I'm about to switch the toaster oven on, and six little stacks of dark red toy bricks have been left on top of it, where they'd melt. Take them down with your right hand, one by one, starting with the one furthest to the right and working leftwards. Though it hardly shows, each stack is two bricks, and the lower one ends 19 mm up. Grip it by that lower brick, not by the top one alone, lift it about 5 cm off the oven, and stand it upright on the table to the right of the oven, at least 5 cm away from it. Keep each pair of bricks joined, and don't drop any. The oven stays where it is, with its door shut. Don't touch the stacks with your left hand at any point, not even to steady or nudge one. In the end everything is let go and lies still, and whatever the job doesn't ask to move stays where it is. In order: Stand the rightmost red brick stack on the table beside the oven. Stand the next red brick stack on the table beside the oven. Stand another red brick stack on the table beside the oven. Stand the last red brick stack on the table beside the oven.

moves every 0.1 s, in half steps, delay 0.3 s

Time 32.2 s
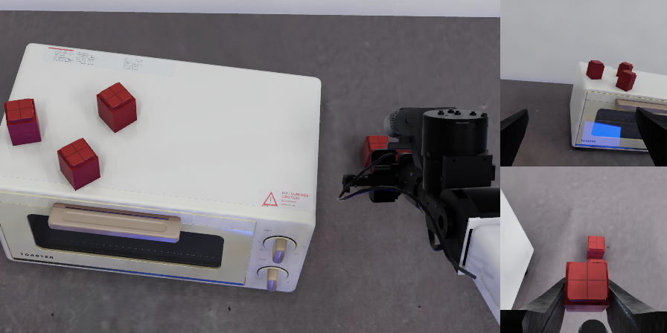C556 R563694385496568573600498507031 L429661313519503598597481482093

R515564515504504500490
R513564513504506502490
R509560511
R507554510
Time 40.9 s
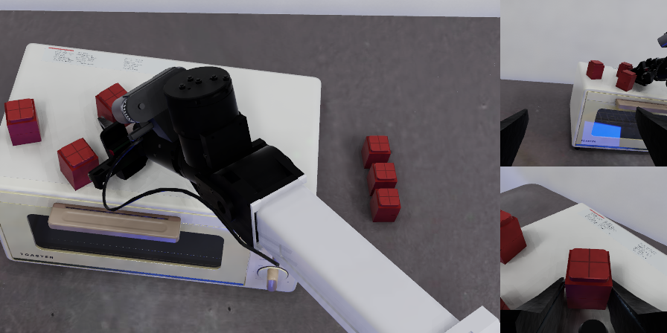C556 R477675386439544565573500569031 L429661313519503598597481482093

R502500504500502500471
R502474502
R502448502
R502428500
R502432498
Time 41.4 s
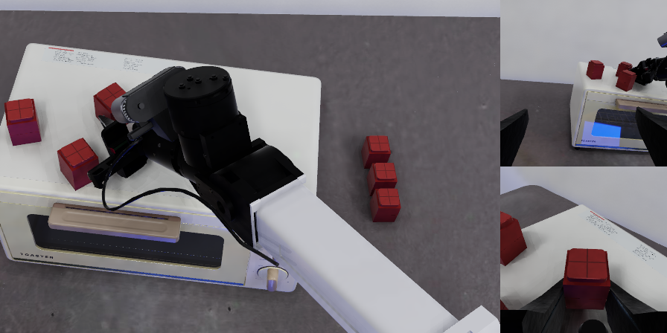C556 R476674387439544566573499568031 L429661313519503598597481482093

R502470498
hold
R500514498
R500506500
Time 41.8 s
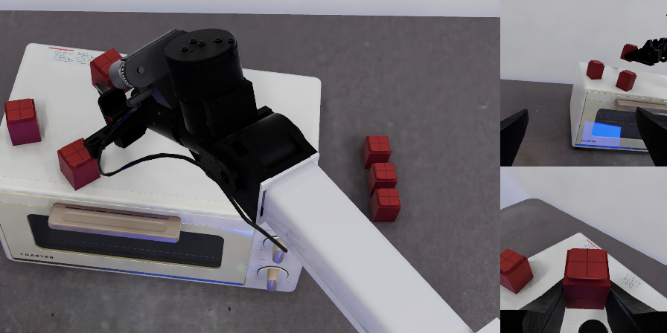C556 R477660387438542567573499568031 L429661313519503598597481482093

R500502500
R500500500
R528500494
R555502490500504500490
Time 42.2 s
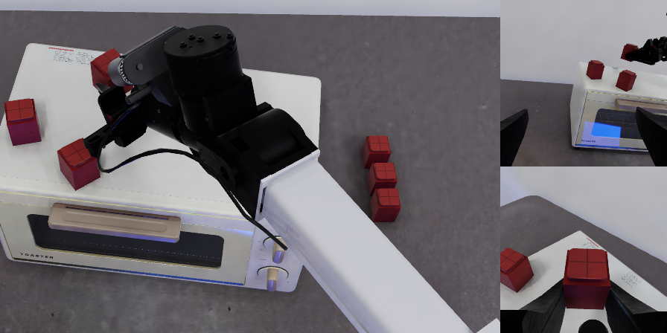C556 R477662387439544566573499568031 L429661313519503598597481482093

R571492489502506502490
R575482491506506504490
R569486486506506502490
R567490486504508502490
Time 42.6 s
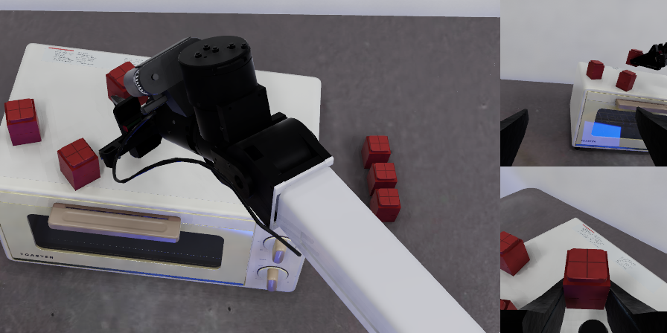C556 R485664385442546567575500566031 L429661313519503598597481482093

R569492488504508502490
R573490489504510502490
R571492489504510502490
R569494486504512502490
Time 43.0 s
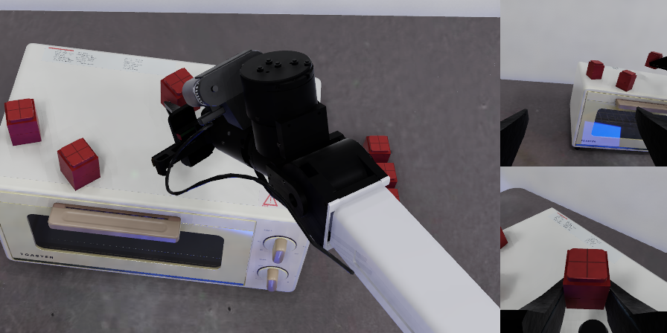C556 R498664383446545571579500561031 L429661313519503598597481482093

R571498489504512502490
R571500489502512500490
R573500489502514500490
R571502489504514502490
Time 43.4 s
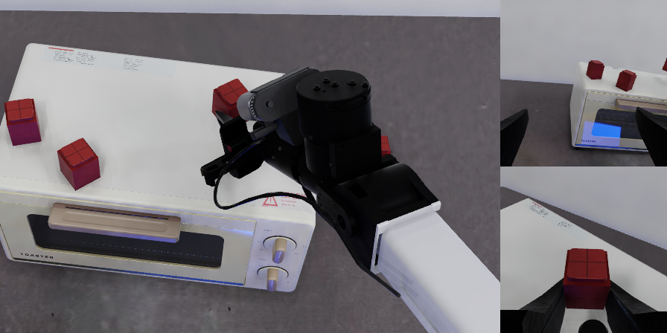C556 R512665380451545575584499555031 L429661313519503598597481482093

R571506489504516502490
R571508491504516502490
R571510491504516500490
R571512493504516500490
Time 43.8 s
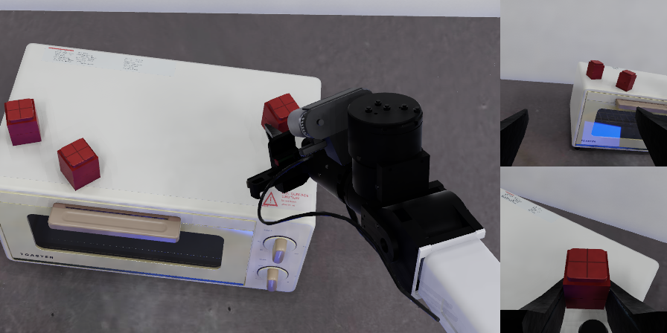C556 R526668378459545579588499547031 L429661313519503598597481482093

R569516492504516500490
R567520492504516502490
R565524492504516502490
R563526494504514500490
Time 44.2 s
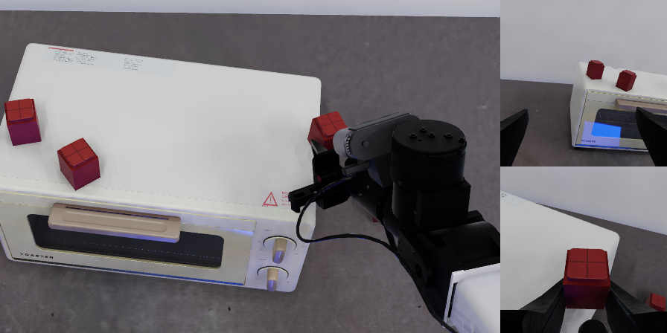C556 R539672376467545583593499537031 L429661313519503598597481482093

R560530496504514500490
R556532498504514500490
R550538497504514500490
R548542499506514500490
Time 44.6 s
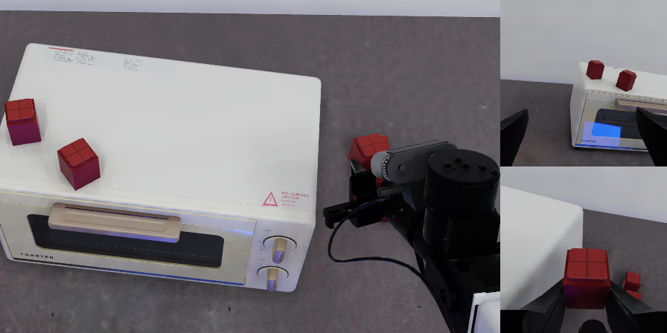C556 R551679375476545586596499528031 L429661313519503598597481482093

R544550501504514500490
R542550503504514500490
R536552504504514500490
R532554506504514500490
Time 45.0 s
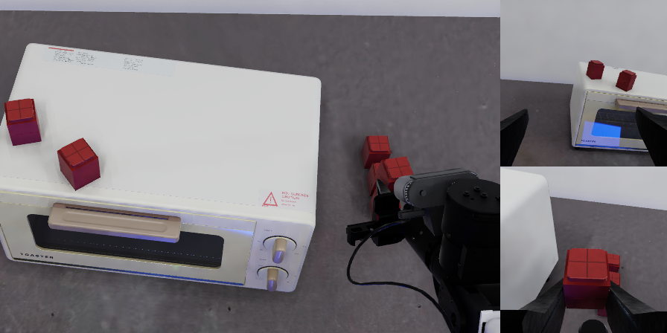C556 R560690374483545588598499519031 L429661313519503598597481482093

R526556506506512500490
R522558507506512500490
R515558509506510500490
R513558509504510500490
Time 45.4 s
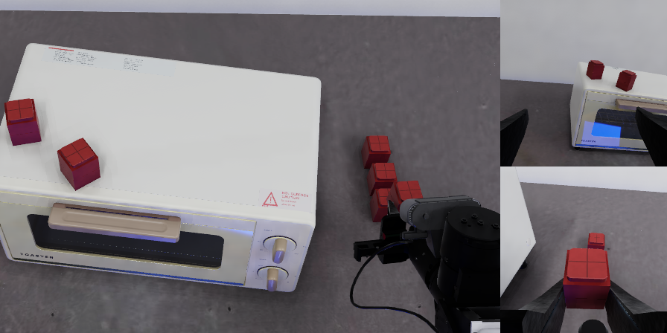C556 R565702375490546588599499511031 L429661313519503598597481482093

R507554509504506500490
R503546508504504500490
R502534506
R502526506
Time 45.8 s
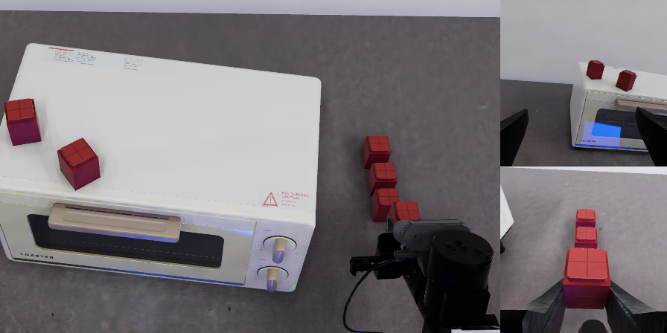C556 R568716376495546589600499506031 L429661313519503598597481482093

R500522504
R500520504
R500514504
R500510502
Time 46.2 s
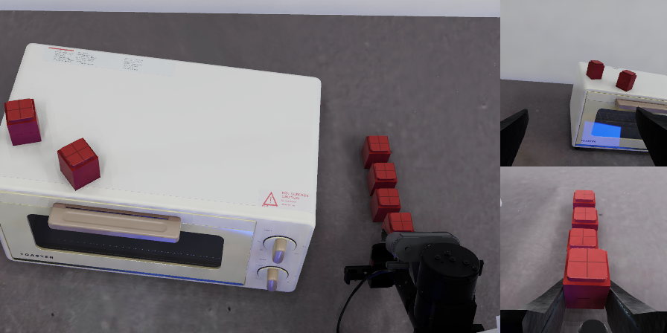C556 R568723377496545589600499505031 L429661313519503598597481482093

R502508504
R502508504
R500508502
R500508502
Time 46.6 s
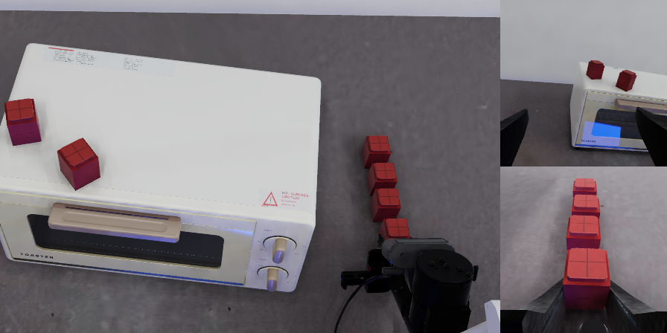C556 R568726377496545589600499505031 L429661313519503598597481482093

R500508498500500500519
R502508496498500500519
R502508494498500500516
R500502496
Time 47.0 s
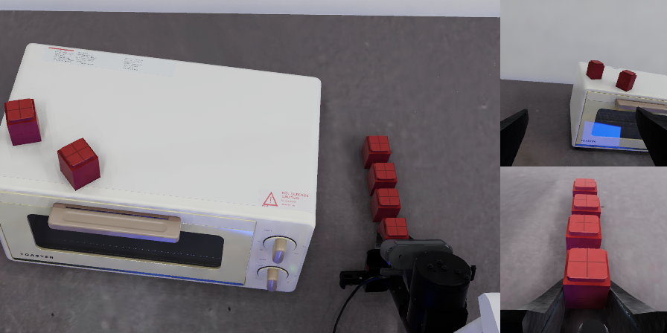C556 R568727379496543590600499505032 L429661313519503598597481482093

hold
hold
hold
hold
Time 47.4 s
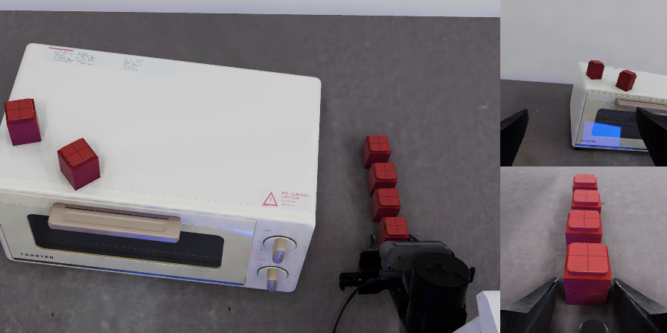C556 R568728378496544590600499505048 L429661313519503598597481482093

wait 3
R501456486
R504414474
R500388470
R496398464496496500500
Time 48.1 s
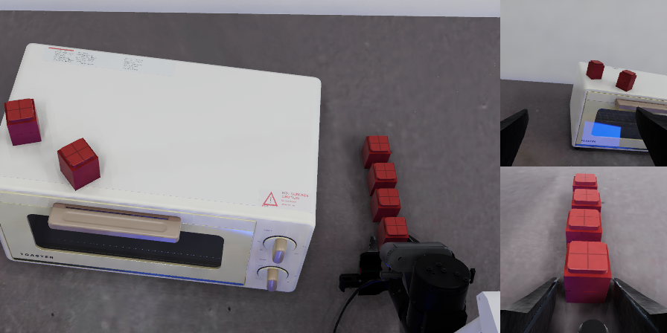C556 R568726377496544590600499505048 L429661313519503598597481482093

R487408461490492499500
R477408460488488499500
R460410463488484497500
R446410466490482497500
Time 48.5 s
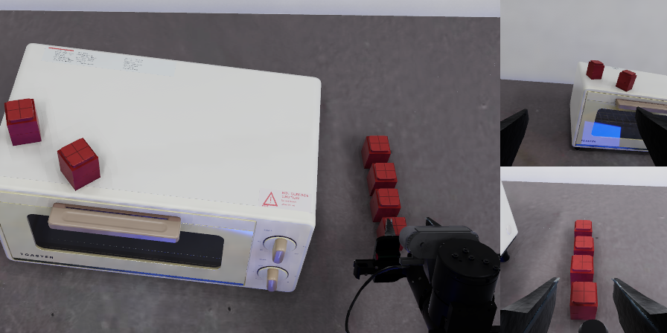C556 R567703371495542591600499506048 L429661313519503598597481482093

R432420470488480497500
R422424473488480497500
R425442477488484497500
R435456482490486495500
